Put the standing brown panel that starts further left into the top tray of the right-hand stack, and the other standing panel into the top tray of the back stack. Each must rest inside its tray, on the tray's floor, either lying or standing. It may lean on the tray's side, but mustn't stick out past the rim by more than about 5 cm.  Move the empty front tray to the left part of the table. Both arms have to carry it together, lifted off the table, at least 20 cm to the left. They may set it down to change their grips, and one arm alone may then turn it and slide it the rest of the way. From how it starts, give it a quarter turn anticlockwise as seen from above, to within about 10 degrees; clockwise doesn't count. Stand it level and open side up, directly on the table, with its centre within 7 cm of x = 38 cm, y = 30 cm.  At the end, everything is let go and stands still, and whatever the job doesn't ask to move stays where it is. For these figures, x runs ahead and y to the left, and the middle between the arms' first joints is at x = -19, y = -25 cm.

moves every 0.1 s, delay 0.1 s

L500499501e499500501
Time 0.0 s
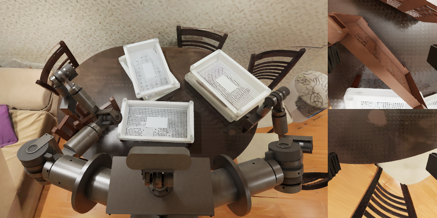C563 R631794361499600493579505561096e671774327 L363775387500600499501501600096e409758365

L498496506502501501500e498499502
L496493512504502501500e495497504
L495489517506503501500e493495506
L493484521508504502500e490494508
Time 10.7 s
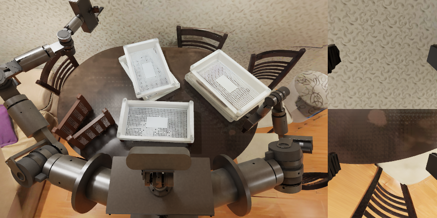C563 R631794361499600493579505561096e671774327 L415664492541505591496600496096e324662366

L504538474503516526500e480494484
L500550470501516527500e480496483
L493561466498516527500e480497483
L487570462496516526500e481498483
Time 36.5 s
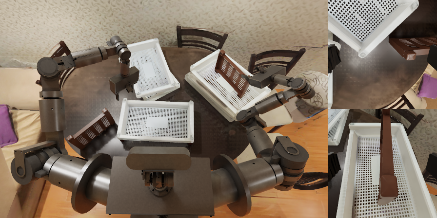C563 R625737428466562571587492549096e614760363 L437751397480597486426476437096e379660379

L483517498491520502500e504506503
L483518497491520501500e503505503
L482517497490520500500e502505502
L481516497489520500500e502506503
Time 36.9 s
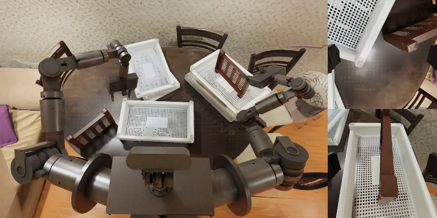C563 R625737428466562571587492549096e614760363 L429758396473594479411467468096e380663380

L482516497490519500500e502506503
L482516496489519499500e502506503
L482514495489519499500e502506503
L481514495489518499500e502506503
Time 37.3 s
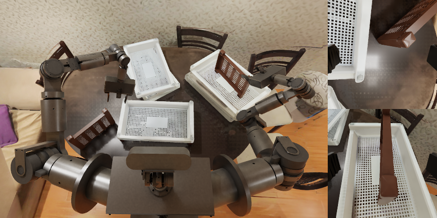C563 R625737428466562571587492549096e614760363 L422764395467591474406466498096e381665381

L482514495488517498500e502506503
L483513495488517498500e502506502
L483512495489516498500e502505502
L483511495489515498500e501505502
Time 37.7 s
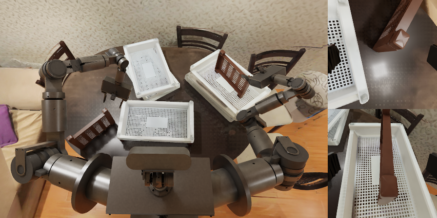C563 R625737428466562571587492549096e614760363 L414770393461586467410471533096e382667382

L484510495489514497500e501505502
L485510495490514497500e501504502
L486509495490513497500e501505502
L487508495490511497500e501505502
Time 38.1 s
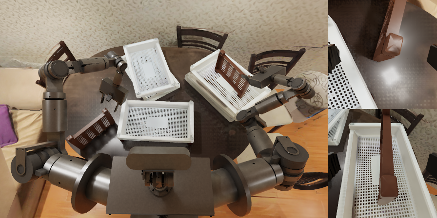C563 R625737428466562571587492549096e614760363 L408774391457582463418481553096e383669383

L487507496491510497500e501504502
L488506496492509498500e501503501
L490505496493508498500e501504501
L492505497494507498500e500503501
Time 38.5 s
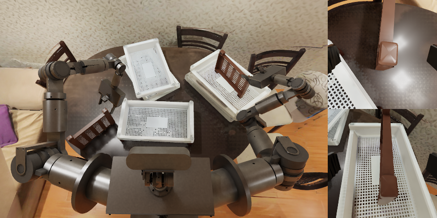C563 R625737428466562571587492549096e614760363 L403777389454579459426492567096e383671383

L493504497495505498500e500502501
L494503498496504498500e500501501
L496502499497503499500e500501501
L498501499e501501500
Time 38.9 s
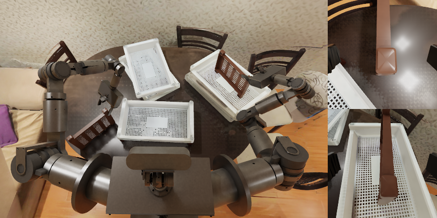C563 R625737428466562571587492549096e614760363 L400778388453577457432499573096e383672384

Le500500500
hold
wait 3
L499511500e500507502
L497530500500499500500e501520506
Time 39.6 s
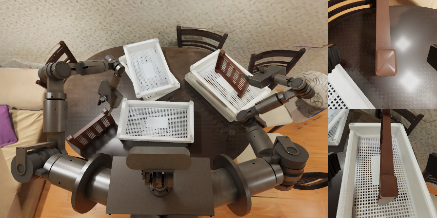C563 R625737428466562571587492549096e614760363 L400779388453577457432500573096e383673384

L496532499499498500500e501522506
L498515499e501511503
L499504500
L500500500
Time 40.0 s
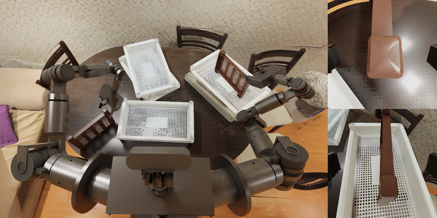C563 R625737428466562571587492549096e614760363 L399788388453576455431500572096e384679386

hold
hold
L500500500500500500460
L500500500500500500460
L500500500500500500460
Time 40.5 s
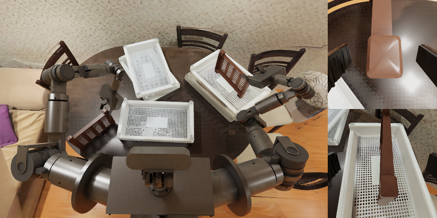C563 R625737428466562571587492549096e614760363 L399788388453576455431500572060e384679386

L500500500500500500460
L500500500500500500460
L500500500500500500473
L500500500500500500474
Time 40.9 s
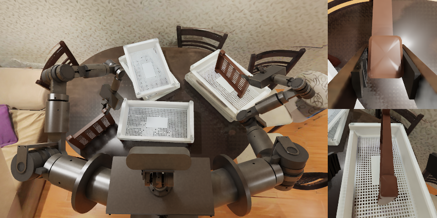C563 R625737428466562571587492549096e614760363 L399788388453576455431500572027e384678385

L500500500500500500474
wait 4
L501483503e498489497
L502440509e494463489
L503395510e490438478
L502373503e486428469
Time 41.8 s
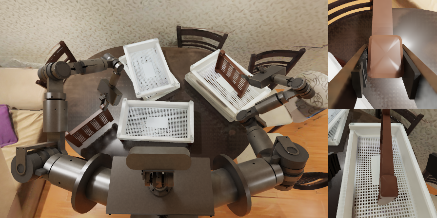C563 R625737428466562571587492549096e614760363 L399763390453575454431500572027e382666381

L499383494e486436466
L498423493e490458475
L499473497e495485490
L500495499
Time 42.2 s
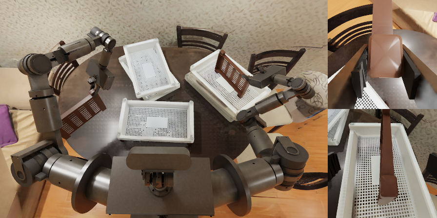C563 R625737428466562571587492549096e614760363 L399730388453576455431500572027e378647372

hold
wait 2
L500501502501501500490e500500500
L503502507502505499490e502501501
L506504513502510498490e506504502
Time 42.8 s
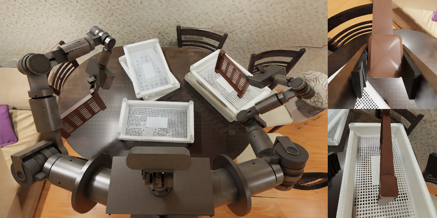C563 R625737428466562571587492549096e614760363 L399730389453577457432500574027e378647371

L510506519503514497490e509506503
L515507525504518496490e512508504
L521507530505522496490e514510505
L527506535505525496490e517513506
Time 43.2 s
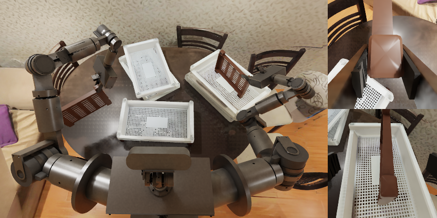C563 R625737428466562571587492549096e614760363 L404732399448581474452498588027e382649373

L533505538505528496490e518515506
L539504541506530496490e519516506
L545502540505531496490e520518505
L552500541505533496490e521520506
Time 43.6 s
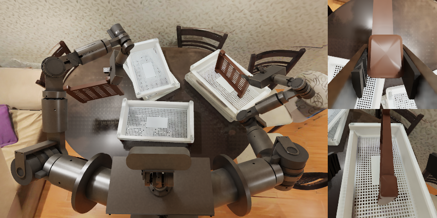C563 R625737428466562571587492549096e614760363 L420734416449586504494492599027e390656375

L555498539506533497490e521522505
L557495536506532498490e521523505
L558493534505531499490e522524504
L558492532505530499490e522526503
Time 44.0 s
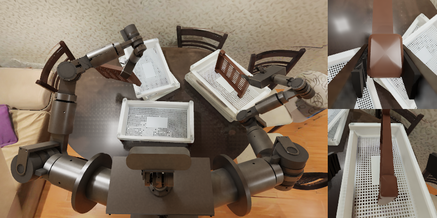C563 R625737428466562571587492549096e614760363 L444732433462586535542482589027e399666377

L555492529505528500490e521527502
L550494526505526502490e521528501
L545496524505524503490e521528500
L538500521503521504490e519528500
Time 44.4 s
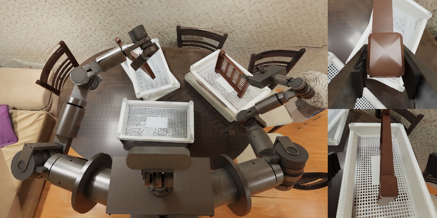C563 R625737428466562571587492549096e614760363 L469727447482580557578477558027e409679377

L532504519503519505490e518528499
L527508517502518505490e516527498
L521512515501516506490e515526497
L516516513501513507490e515525496
